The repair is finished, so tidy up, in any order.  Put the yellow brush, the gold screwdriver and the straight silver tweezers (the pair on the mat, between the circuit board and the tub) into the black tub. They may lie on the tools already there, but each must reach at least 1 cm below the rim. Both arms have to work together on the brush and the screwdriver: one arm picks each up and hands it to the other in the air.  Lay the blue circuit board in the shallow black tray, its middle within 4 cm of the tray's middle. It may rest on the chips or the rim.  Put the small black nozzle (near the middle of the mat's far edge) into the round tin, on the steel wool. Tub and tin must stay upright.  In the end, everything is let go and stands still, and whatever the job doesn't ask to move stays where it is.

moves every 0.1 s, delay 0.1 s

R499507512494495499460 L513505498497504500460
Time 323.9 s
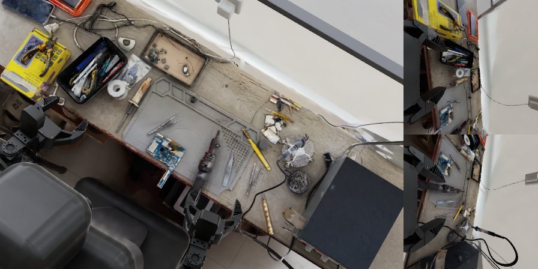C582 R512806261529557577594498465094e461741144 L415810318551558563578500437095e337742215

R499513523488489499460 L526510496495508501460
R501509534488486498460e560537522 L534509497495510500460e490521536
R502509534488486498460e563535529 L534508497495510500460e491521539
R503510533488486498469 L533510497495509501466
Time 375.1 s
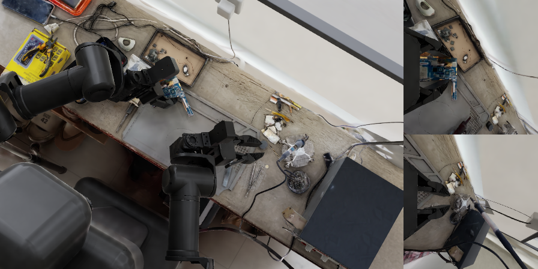C582 R541823289587550504518477404025e486772204 L477833337542589519542500409068e380761300

R485496515502496502500 L501495533499480500500
R485495514501496502500 L501495533499480499500
R484495515501496502500 L501495535499481499500e518496502
R485495516502496501500 L501495534499481499500e518494506
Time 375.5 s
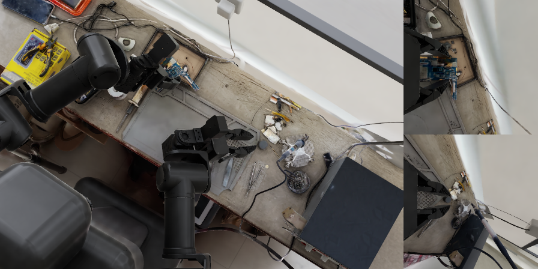C582 R536822294585552509524478405025e486772205 L477832350535589530566500425068e388762296

R490497511502497501500e505499503 L501495525501488500500
R492497509501497501500e506499502 L503497519500490499500
R494495508501497500500 L502499521500488500500
R491495509 L502497523501488499500e510492509
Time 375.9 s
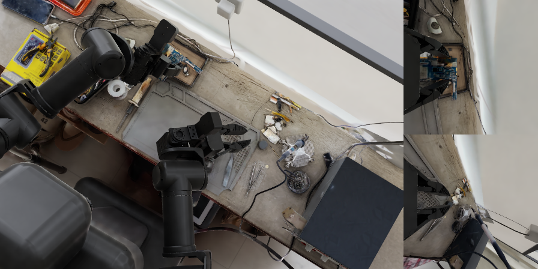C582 R532822298584553514528480406025e486771206 L477832359528589536579500438068e393761298

R494497507501498501500 L503497514500493499500e502493511
R494497506 L499504510501497501500
R495497506 L501506507501498500500
R495497506501498501500 L502507504
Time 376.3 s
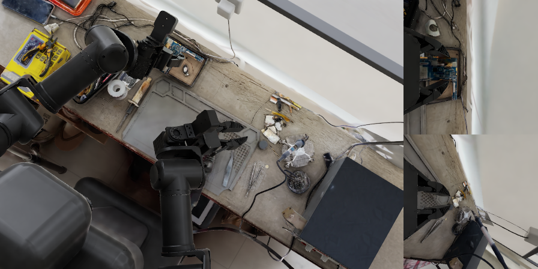C582 R529821300583553516530481407025e486771206 L477833365525589538584500446068e395759300

R495497505e505499502 L502505504500498499500
R496497504 L503504504e500495508
R497497505 L502504504500498500500e499494509
R497497505500499500500 L499504507
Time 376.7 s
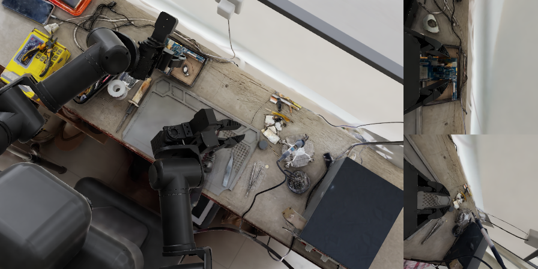C582 R528821301582554518532482407025e487771207 L477836365525589538585499448068e396758301

R497498504 L501503505
R498497503 L502500503
R499498502 L502498502
R499498502 L502498502
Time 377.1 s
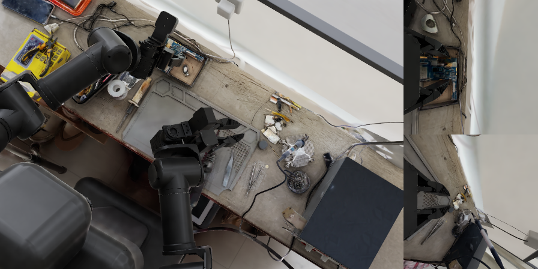C582 R527821302582554518533482407025e487771207 L477838366524589538586500448068e396757302

R499498502 L502498502
R499498502 L501498502
R499498502 L501498501
L501498501
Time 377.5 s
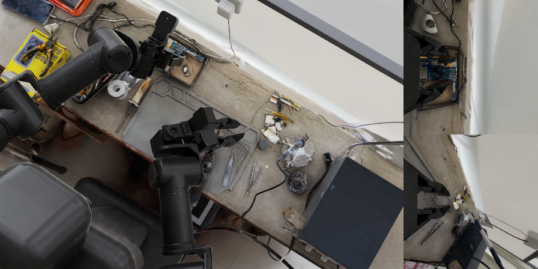C582 R527820302582554519533482407025e487771207 L477837366524589539586500448068e396757302

hold
hold
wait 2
L500500500500499500514
L500500500500499500511
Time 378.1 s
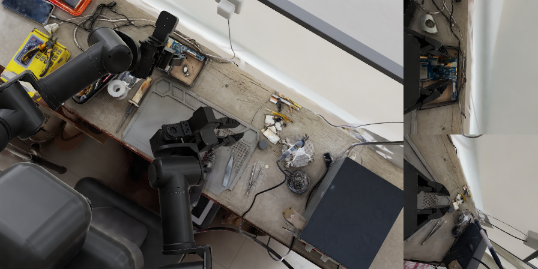C582 R527820302582554519533482407025e487771208 L477837367524589539586500449069e396757302

L501500499500500499509
hold
L499502499
L499502499
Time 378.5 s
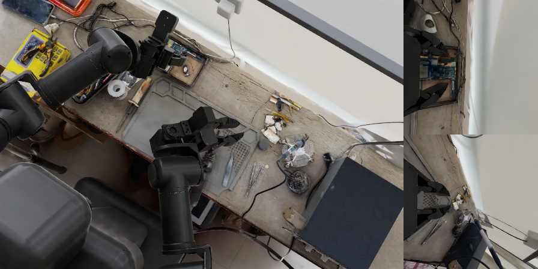C582 R527820302582554519533482407025e487771208 L477837367524589539586499449078e396757302

hold
L499489499
L499476499
L497469498
L495470495
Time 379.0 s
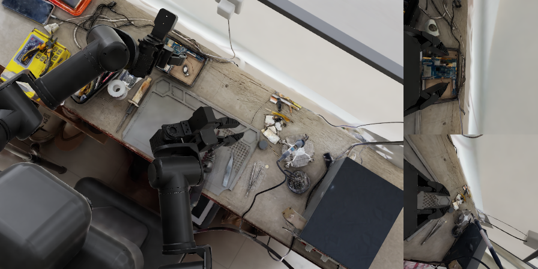C582 R527820302582554519533482407025e487771208 L477831366524589539586500449078e394757302

L490474490
L488476487e480504500
L486478486e478504500
L485479486
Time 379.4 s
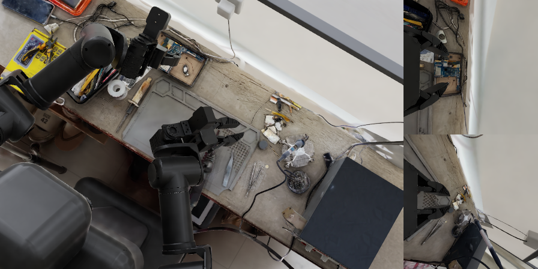C582 R527820302582554519533482407025e487771208 L473820362524589539586499449078e389759301

L487479484
L485479485
L491487491
L497496498e494499502
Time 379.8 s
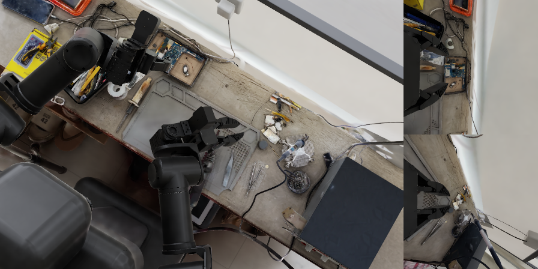C582 R527820302582554519533482407025e487771208 L467812356524589539586499449078e383762299

Le497498504
hold
hold
hold
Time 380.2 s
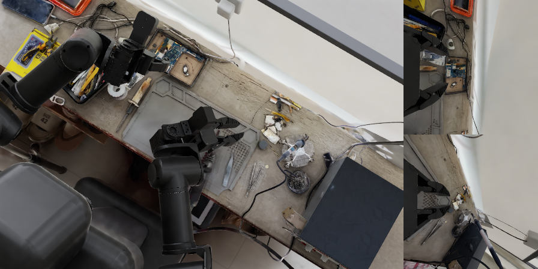C582 R527820302582554519533482407025e487771208 L467812356524589539586499449078e381762299

hold
hold
hold
hold
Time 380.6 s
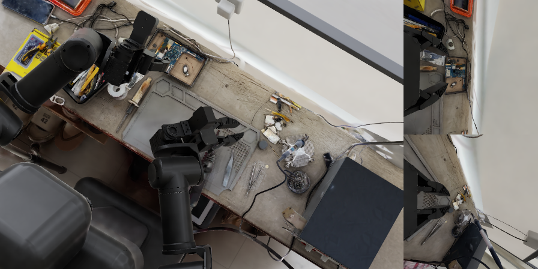C582 R527820302582554519533482407025e487771208 L467812356524589539586499449078e382761299

hold
hold
hold
hold
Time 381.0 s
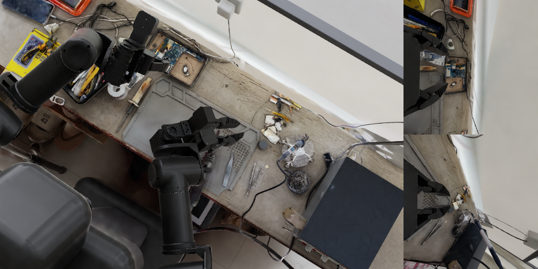C582 R527820302582554519533482407025e487771208 L467812356524589539586499449078e382761299

hold
hold
hold
hold
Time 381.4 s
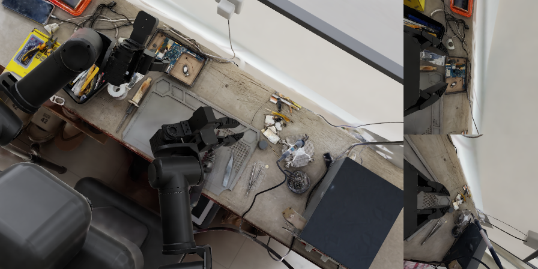C582 R527820302582554519533482407025e487771208 L467812356524589539586499449078e382761299

done
